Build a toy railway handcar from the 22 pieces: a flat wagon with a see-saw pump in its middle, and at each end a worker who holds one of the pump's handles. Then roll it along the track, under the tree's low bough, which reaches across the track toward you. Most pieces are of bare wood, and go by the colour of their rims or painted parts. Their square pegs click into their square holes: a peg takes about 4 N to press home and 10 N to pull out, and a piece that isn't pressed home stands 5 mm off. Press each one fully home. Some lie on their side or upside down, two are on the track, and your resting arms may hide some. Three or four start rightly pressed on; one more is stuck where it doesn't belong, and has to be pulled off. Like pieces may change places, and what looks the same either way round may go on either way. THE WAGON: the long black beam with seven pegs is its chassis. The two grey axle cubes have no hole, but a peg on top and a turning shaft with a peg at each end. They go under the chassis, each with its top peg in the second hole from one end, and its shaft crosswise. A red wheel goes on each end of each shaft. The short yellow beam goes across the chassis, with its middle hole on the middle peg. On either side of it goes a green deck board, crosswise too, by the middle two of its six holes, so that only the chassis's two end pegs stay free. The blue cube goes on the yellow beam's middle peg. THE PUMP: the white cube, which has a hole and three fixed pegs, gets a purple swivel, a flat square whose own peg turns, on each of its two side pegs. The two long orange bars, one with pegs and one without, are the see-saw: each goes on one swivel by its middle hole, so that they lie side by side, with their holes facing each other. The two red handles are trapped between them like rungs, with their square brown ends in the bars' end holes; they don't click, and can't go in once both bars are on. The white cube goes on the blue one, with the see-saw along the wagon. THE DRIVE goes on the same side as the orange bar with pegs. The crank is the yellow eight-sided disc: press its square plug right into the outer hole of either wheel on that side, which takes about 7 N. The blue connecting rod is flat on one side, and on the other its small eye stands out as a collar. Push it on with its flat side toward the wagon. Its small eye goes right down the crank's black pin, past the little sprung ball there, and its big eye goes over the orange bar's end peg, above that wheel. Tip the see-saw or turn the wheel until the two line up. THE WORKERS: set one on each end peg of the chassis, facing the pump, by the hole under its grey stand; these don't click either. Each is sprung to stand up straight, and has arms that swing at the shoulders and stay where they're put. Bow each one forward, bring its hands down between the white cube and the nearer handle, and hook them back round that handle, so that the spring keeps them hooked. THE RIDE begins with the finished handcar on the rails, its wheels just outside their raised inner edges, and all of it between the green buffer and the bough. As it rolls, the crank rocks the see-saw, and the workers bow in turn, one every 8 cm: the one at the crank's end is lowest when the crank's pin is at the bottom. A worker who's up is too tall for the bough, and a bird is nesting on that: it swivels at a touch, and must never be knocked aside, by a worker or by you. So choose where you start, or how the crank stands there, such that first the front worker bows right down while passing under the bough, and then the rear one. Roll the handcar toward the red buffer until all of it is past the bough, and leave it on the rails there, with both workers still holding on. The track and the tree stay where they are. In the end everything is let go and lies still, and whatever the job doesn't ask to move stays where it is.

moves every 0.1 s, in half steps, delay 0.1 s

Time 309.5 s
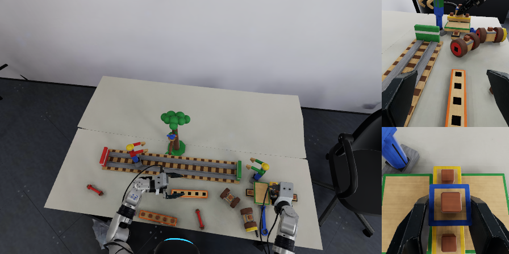C560 R592750320509570571599500487031e570717248 L495739321598518509510499400069e435731274

R500508498
R498506498
R498504498
R498504498
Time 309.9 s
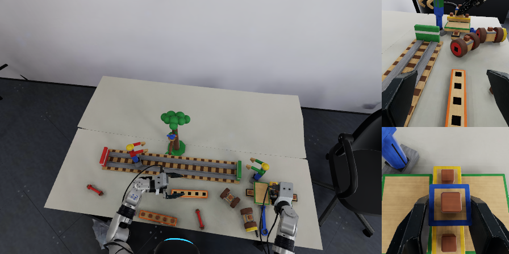C560 R592750320509570571599500487031e570717248 L495739321598518509510499400069e435731274

R498504498
R498506498
R498504498
R498504498
R498504498
R498504498
R498504498
R498504498
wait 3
R500494500
R500486500
R500486500
R498484502
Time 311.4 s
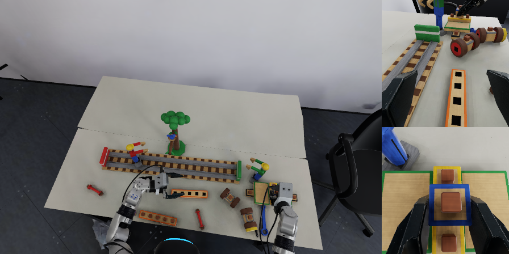C560 R592750319509571570599499487031e570717248 L495739321598518509510499400069e435731274

R498488502
R500490502
R502496502
R502498502
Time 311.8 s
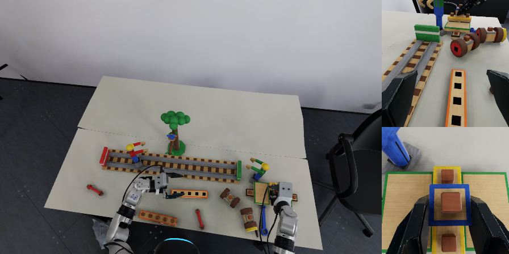C560 R592750319509571570599499488031e570717248 L495739321598518509510499400069e435731274

R502500502
R502504502
R502506500
R502506500
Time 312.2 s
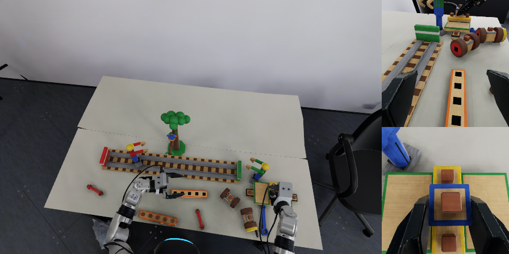C560 R592750319509570571599500487031e570717248 L495739321598518509510499400069e435731274

R502504500
hold
hold
hold
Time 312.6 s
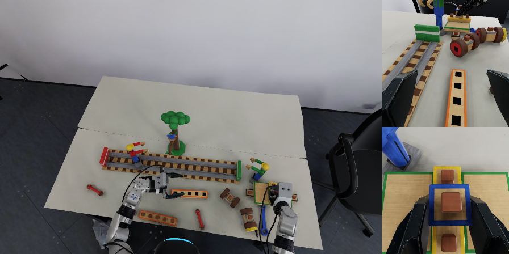C560 R592750320509570571599500487031e570718248 L495739321598518509510499400069e435731274

R502504500
R502506500
R502506500
hold
hold
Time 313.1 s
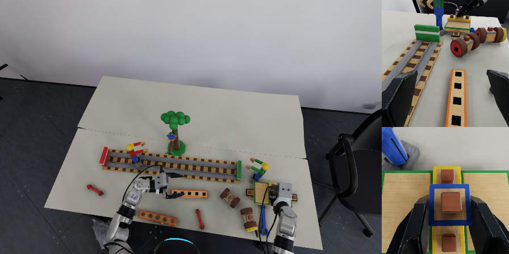C560 R592751319509570571599500487031e570718248 L495739321598518509510499400069e435731274

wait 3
R498498500
hold
R498500500
R498502500
R500506500
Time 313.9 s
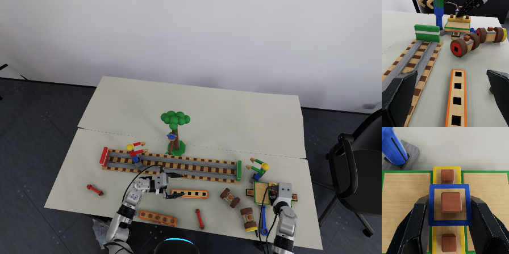C560 R592752319509570571599500487031e570718248 L495739321598518509510499400069e435731274

R500508500
R500506500
R500504500
hold
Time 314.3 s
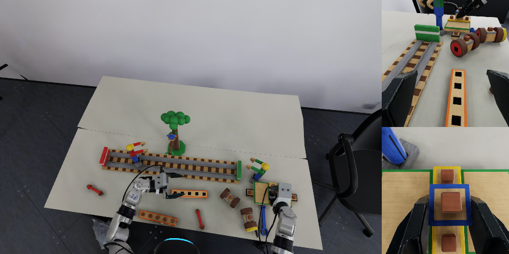C560 R592752319509570571599500487031e570719248 L495739321598518509510499400069e435731274

hold
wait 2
R498512496498500502490
R497524492496500502490
R497522492
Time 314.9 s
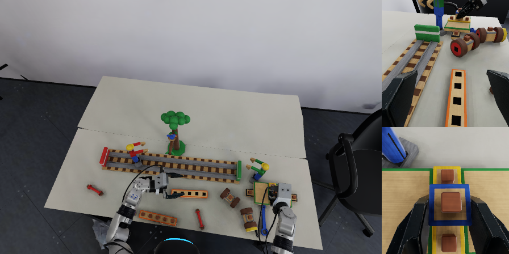C560 R592753319509570571599500487031e569719248 L495739321598518509510499400069e435731274

R497528488492502503490
R496530484490502505490
R496532482488502505490
R496532482488502505490
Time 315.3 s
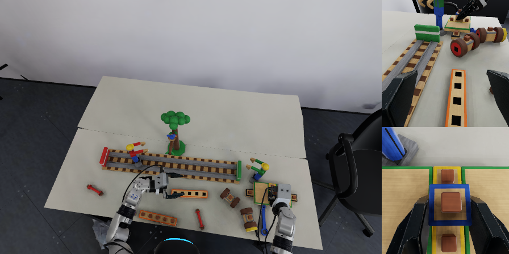C560 R592754319509570571599500487031e569719248 L495739321598518509510499400069e435731274

R494536478486502505490
R494540476484502506490
R494544475484502506490
R494542476484504506490
R494542476486504505490
R494542476487502507490
R494540476487502507490
R494540476486502505490
R494540476484504506490
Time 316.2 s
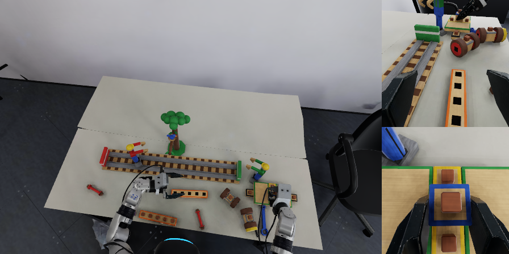C560 R592754319508570571599501488031e569719248 L495739321598518509510499400069e435731274

R492542477484504506490
R494542476484504506490
R494542476486504505490
R494540476486504505490
